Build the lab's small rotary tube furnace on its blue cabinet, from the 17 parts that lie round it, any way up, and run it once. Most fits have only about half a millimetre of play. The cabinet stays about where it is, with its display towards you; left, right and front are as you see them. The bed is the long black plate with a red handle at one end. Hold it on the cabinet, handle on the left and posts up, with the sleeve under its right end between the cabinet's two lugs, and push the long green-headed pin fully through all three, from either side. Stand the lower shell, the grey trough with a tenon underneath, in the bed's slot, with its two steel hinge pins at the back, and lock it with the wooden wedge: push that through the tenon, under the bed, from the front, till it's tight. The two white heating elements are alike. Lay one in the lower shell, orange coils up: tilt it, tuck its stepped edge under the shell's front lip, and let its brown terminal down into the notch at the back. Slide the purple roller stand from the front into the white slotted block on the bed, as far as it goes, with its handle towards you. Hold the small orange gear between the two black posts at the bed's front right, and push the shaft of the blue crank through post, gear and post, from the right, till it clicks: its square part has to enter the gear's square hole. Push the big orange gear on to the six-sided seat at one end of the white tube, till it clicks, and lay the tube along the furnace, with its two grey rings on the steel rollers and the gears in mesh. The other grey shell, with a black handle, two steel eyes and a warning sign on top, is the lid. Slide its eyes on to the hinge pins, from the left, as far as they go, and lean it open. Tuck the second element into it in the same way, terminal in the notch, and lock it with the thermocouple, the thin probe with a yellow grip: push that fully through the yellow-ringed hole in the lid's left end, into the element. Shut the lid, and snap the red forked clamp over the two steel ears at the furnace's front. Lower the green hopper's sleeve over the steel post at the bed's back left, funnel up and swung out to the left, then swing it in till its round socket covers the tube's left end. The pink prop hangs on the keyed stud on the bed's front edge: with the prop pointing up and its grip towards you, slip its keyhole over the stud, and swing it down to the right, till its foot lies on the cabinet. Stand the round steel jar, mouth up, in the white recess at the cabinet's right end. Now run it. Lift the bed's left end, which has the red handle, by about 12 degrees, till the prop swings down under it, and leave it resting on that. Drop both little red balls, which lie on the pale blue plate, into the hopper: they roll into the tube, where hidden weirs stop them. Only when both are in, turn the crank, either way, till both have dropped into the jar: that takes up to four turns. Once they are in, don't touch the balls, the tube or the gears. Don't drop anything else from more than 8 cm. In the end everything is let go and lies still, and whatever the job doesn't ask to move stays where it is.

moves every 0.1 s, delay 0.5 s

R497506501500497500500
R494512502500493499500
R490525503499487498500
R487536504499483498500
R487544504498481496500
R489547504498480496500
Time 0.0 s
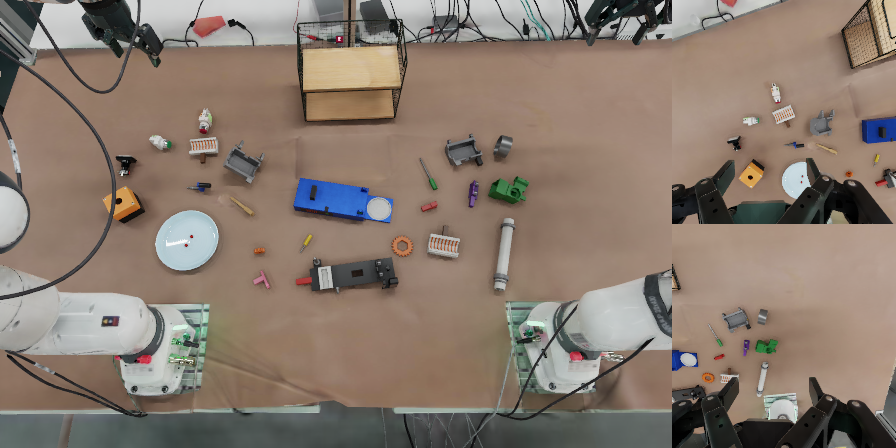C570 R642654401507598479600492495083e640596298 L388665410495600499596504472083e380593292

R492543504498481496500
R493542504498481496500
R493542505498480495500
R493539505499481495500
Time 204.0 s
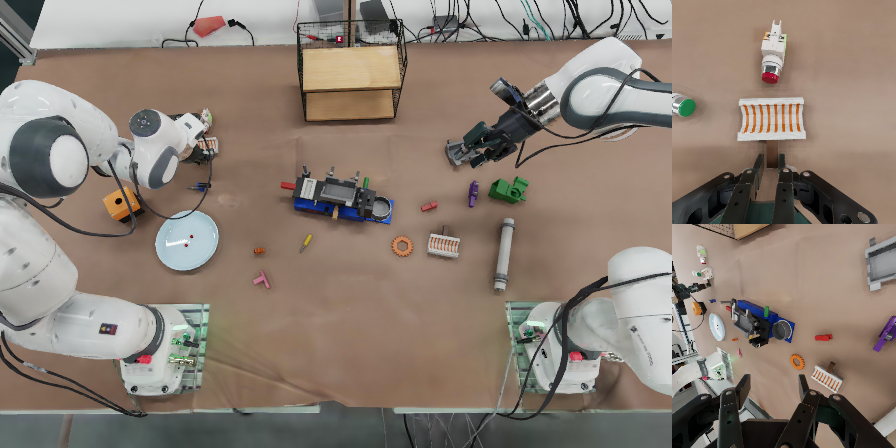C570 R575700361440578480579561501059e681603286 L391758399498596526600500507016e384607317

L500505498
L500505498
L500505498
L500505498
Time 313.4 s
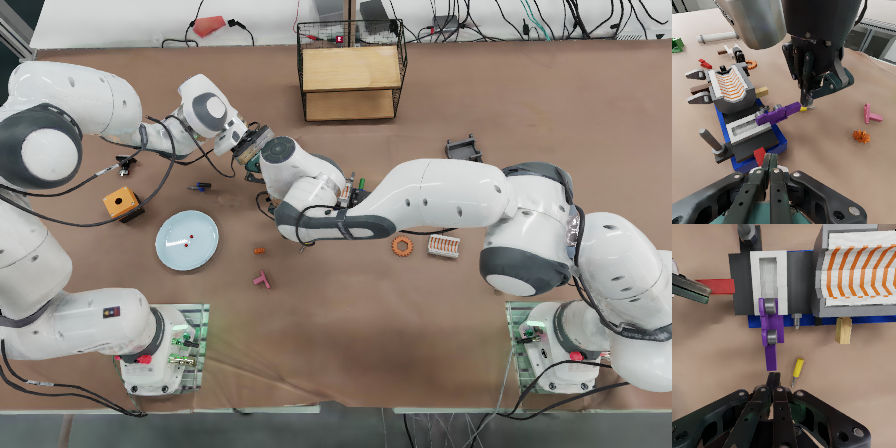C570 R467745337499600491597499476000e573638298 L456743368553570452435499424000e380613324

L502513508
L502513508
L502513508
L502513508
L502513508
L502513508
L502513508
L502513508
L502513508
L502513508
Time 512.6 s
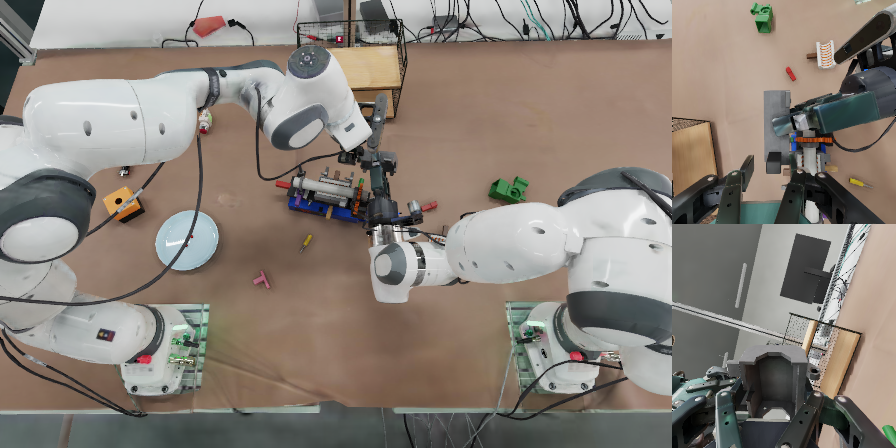C570 R524707370496492600528596509066e586611280 L512702371527596510479516404043e401601303

R501501504 L503501498
R500500503 L502502498
R500500503 L498492497
R499500503 L494482496
R499500502 L491472496
R498500501 L488464494
R498501501 L489471494
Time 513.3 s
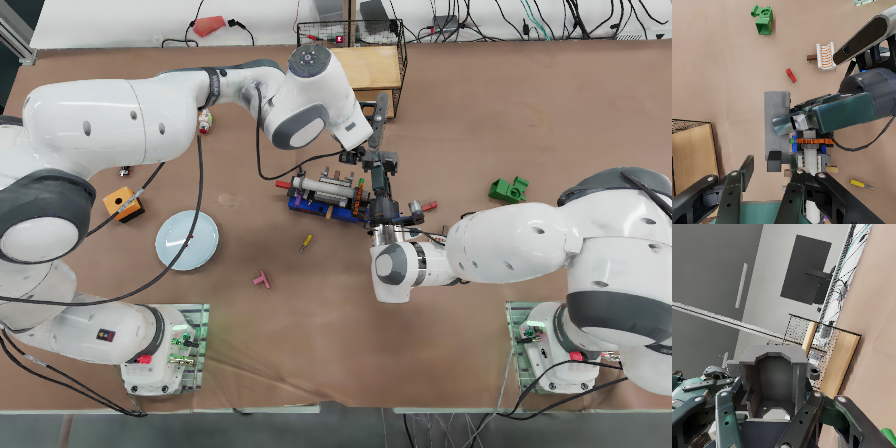C570 R525707370497492600528595509066e586611280 L513701371527596510478516404044e401601302

R498501501 L490482494
R498500501 L493493494
R498500501 L495501494
L496504495
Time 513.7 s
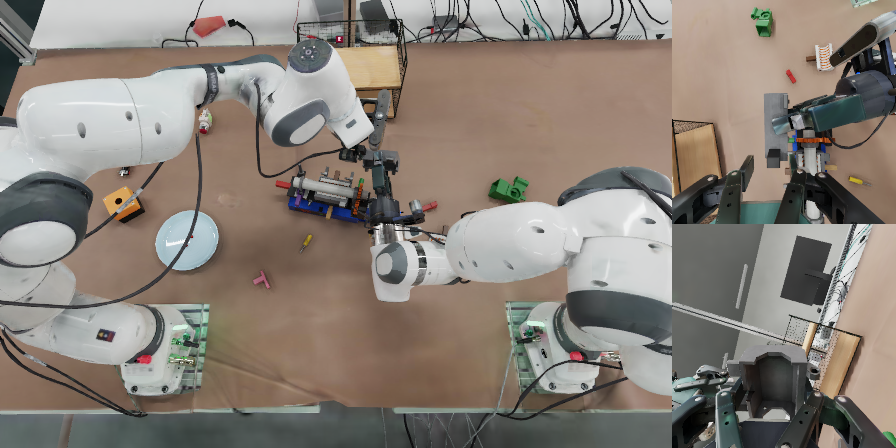C570 R525707371497491600528595509066e586611280 L513697371527596510478516404044e400600301

L496504495
L496504496
L497503497
L498501498
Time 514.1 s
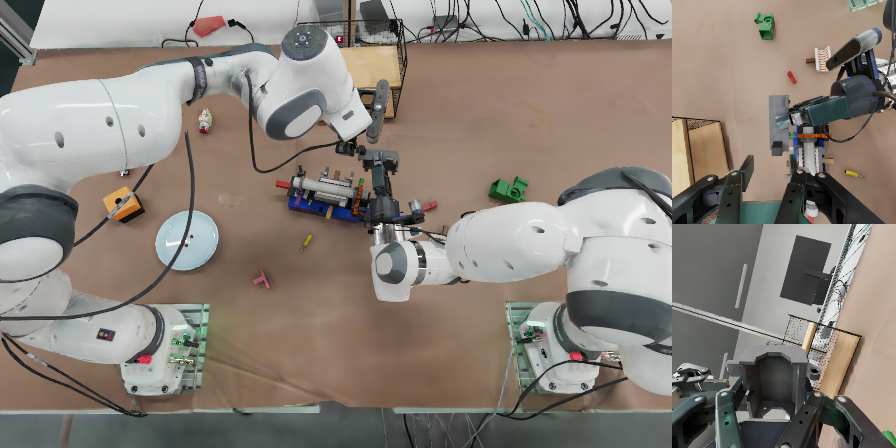C570 R525707371497492600528596509066e586611280 L511690371526596512478518404044e399598297

hold
hold
hold
hold
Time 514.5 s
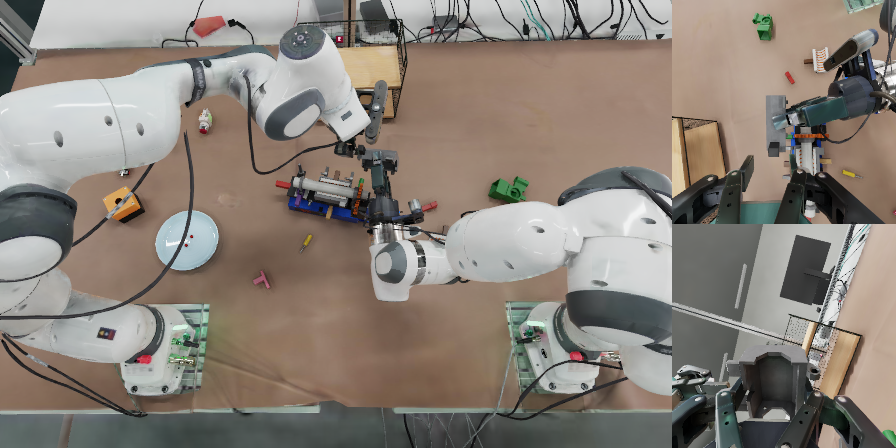C570 R524707371497492600528596509066e586611280 L510691370527596510478516404044e399598297

hold
hold
hold
hold
hold
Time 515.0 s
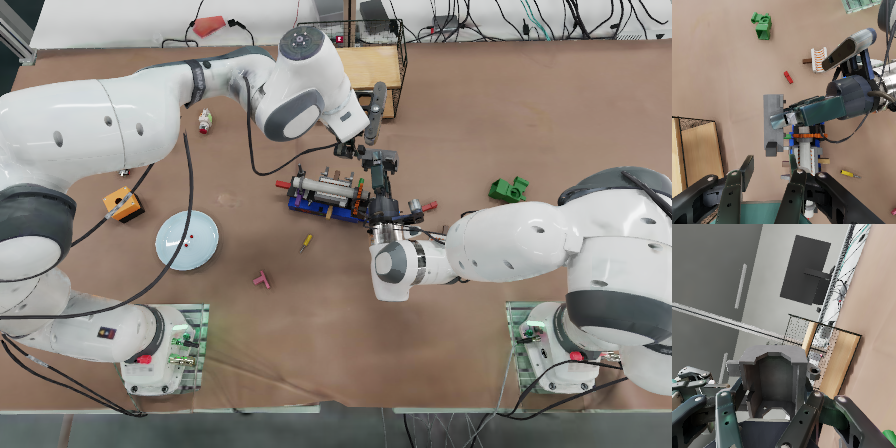C570 R524707371497492600528596509066e586611280 L510691369527596509478515404044e398598297

hold
hold
hold
L503505501499501500500
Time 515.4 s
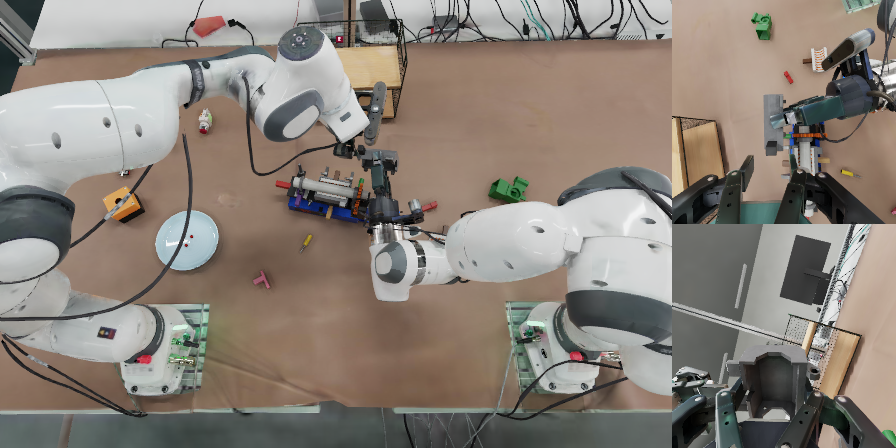C570 R525707371497492600528596509066e586611280 L510691369527596510478516404044e398598296

L506509502499502500500
L507514502
L509518503
L509518504
L510518504
L510516505
L510515505
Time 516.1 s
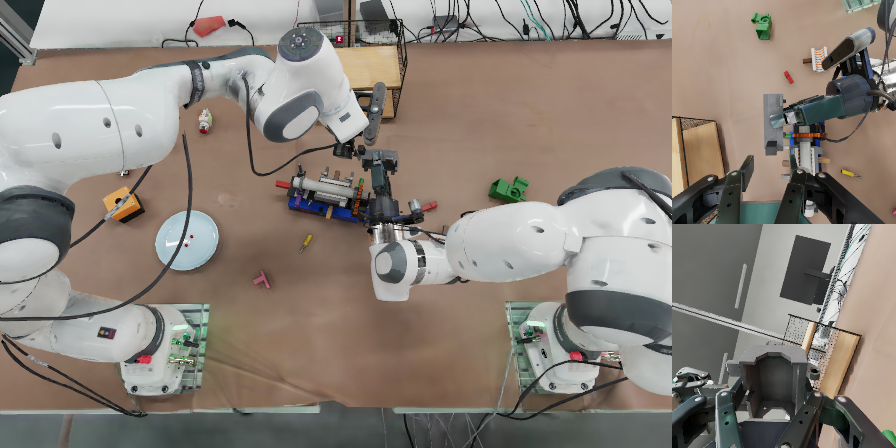C570 R525707371497492600528596509066e586611280 L510691369527596510478516404044e398598297

L509514505
L509514506
L508513506
L508512506
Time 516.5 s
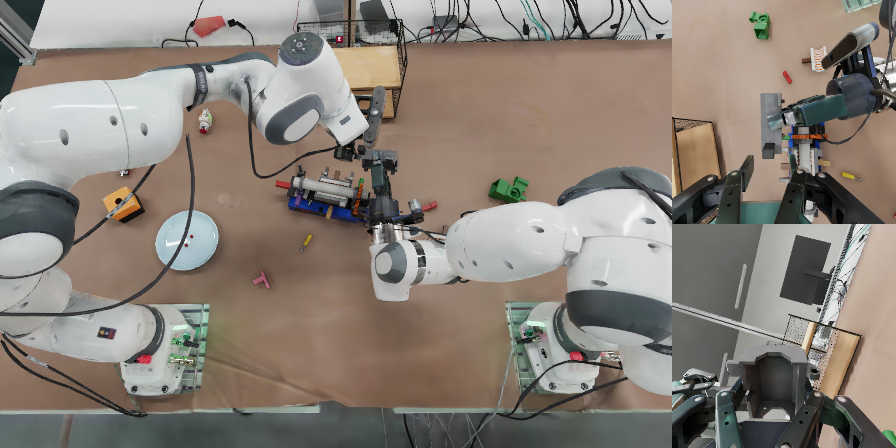C570 R525707371497492600528596509066e586611280 L510694369527596508478515404044e399598298

L507510506
L507509505
L507507505
L507507505
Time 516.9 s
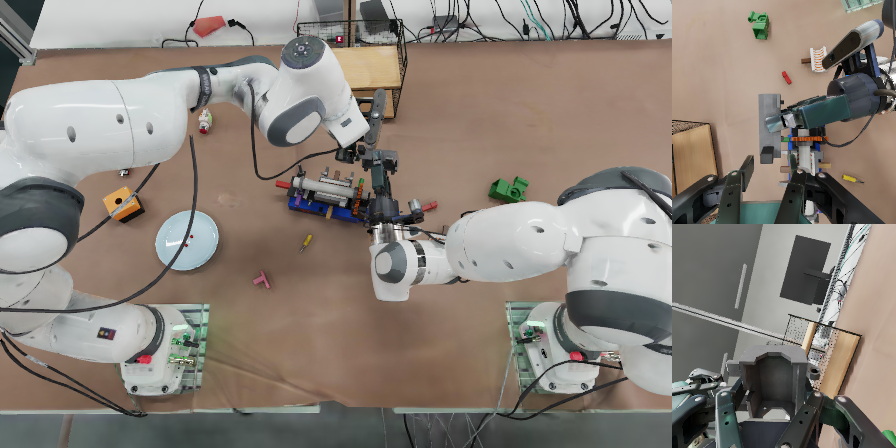C570 R525707371497492600528596509066e586611280 L511697369528596508477514404044e399599300

L506507505
L506507506
L507506505
L507504504
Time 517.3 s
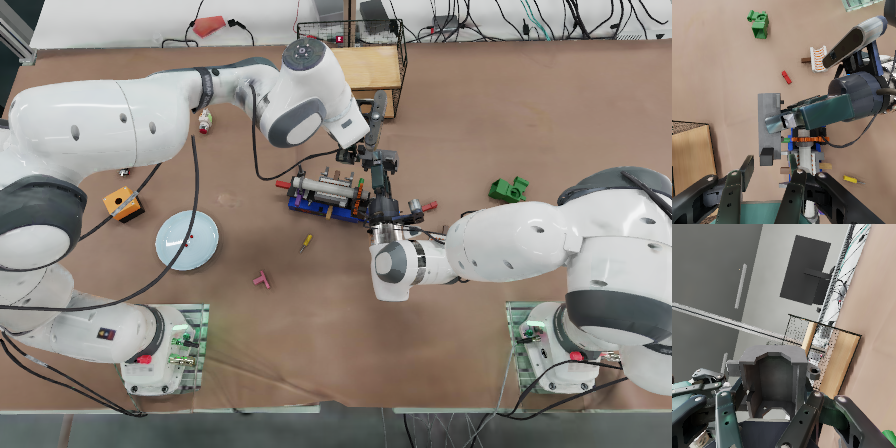C570 R525707371497492600528596509066e586611280 L511698369528596507477514404044e400600300

L506500503
L504498503
L501497502
L499498500
L498499499
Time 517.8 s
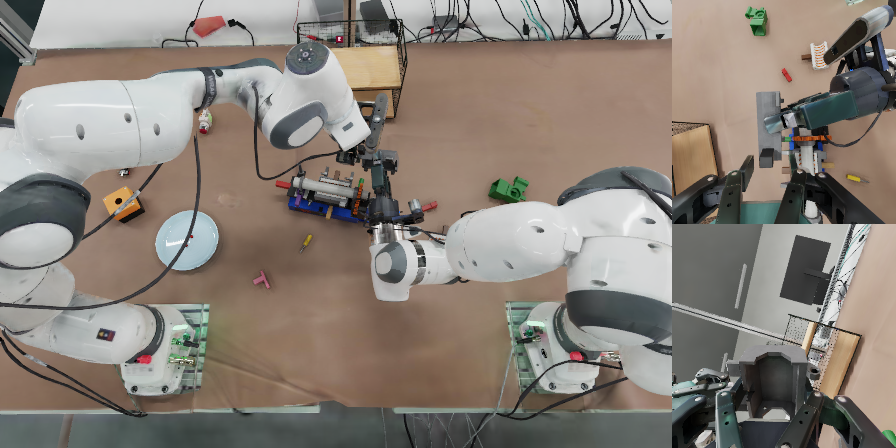C570 R525707371497492600528596509066e586611280 L512700370527596509475515404044e400600301

L497500498
L497500498
L497500498
L497500498
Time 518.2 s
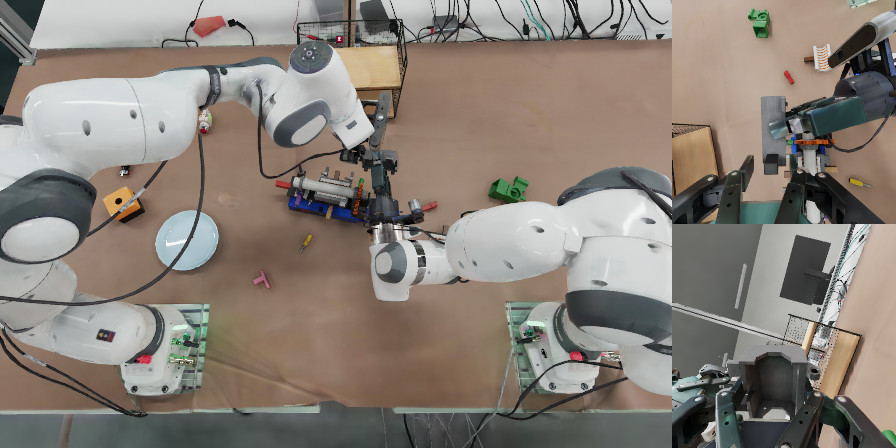C570 R525707371497492600528596509066e586611280 L514700371528596509476515404044e401601303

L498499498
L498499499
L498499499
L499499499
L499498499500500500460
L499498499500500500460
L499498499500500500460
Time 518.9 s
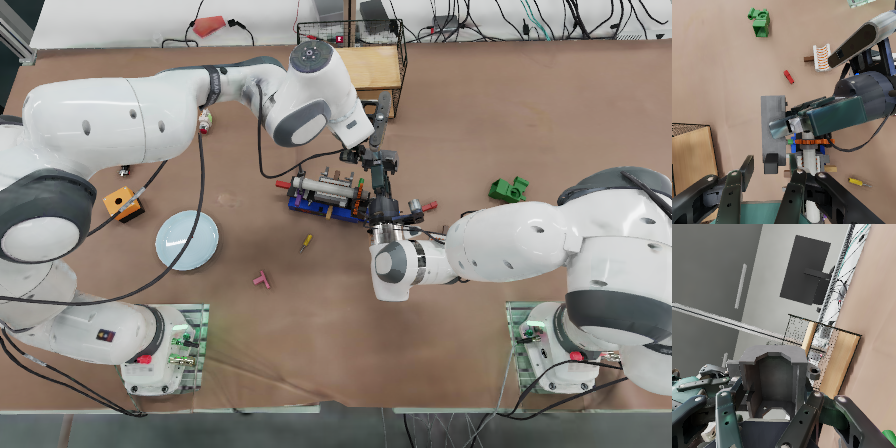C570 R525707371497492600528596509066e586611280 L513700371527596508476515404044e401601303

L499498499500500500474
L499499499500500500484
L499499499500500500484
L499499499500500500484
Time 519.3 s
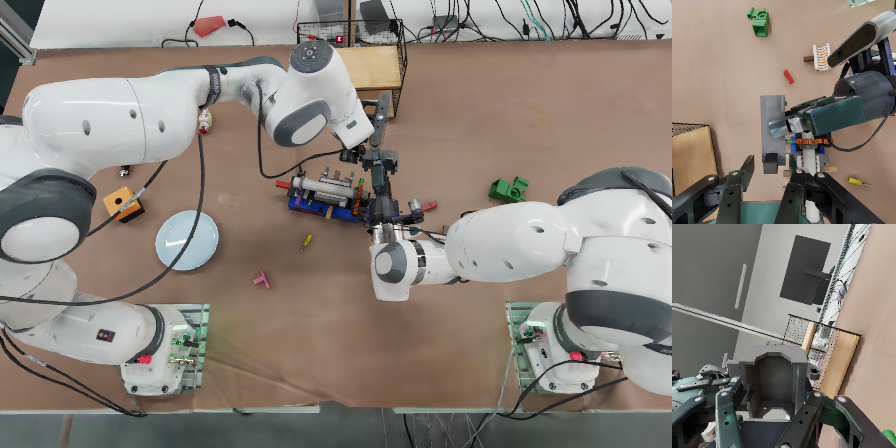C570 R525707371497492600528596509066e586611280 L513700371527596508476515404035e401601303

hold
hold
hold
hold
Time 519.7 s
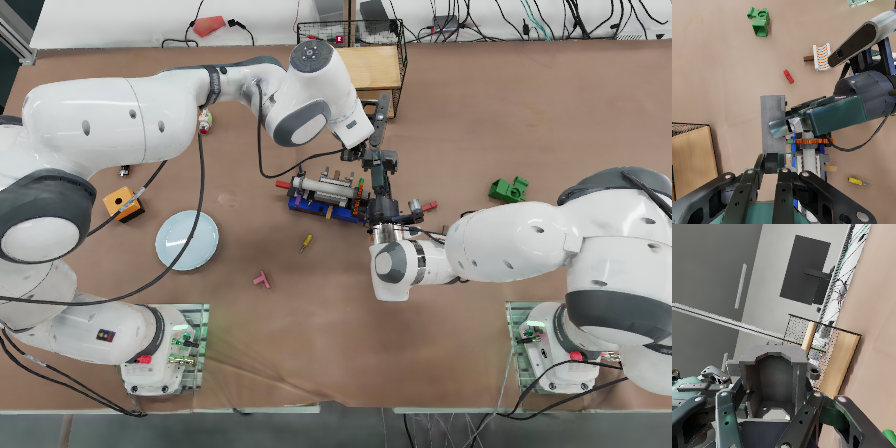C570 R524707371497492600528596509066e586611280 L513700371527596508476515404016e401601303

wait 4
R501501500500500500515
R501501500500500500515
R501501500500500500515
R500501499500500500512
hold
hold
R499499498
R499499498
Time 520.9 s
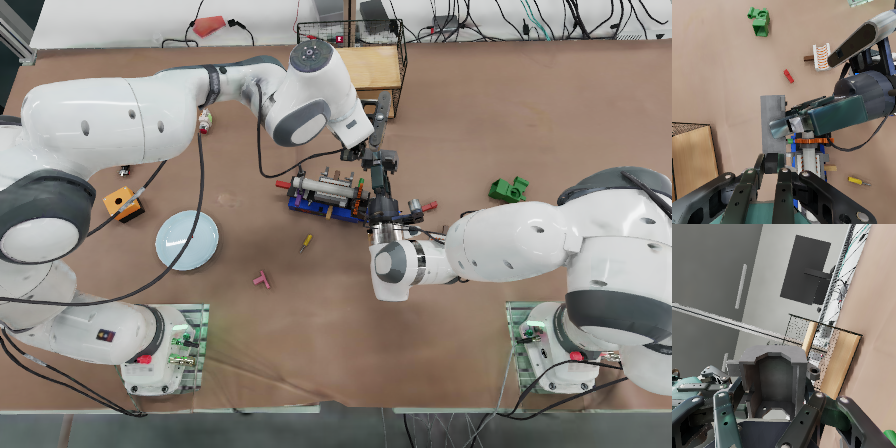C570 R524707371497492600528596509075e586611281 L513700371527596508476515404016e401601302

R499499498 L501501501
L502500501
L502500501
R500500490 L502500501
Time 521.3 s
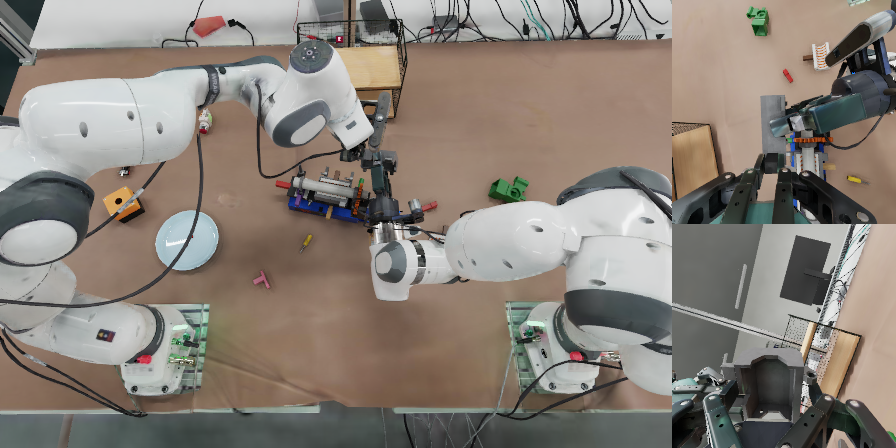C570 R525708371497492600528596509081e586611281 L513699370526596509476515404016e401601302

R501500482 L502500501
R502501476 L502500501
R505501480 L502500501
R508501482 L502500501
R511501485499503500500 L502500501
R511501486499503500500 L502500501
R512501486499503500500 L502500501
R512500486499504500500 L502501501
